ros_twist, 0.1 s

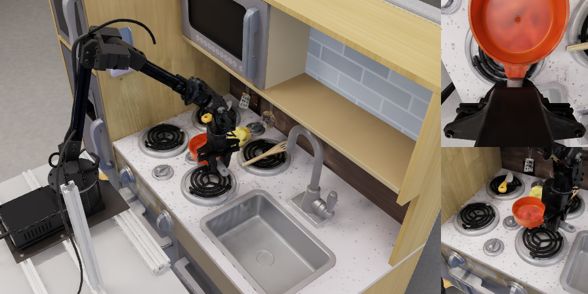R 290 -97 85, -1 0 -100, 97 -26 -1, 19. Camera -207 -739 832, 47 60 -65, 79 -62 0

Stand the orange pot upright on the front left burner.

twist: {linear: {x: -0.011, y: 0.058, z: -0.003}, angular: {x: 0.00, y: 0.00, z: 0.08}}
gripper: {position: 0.008}
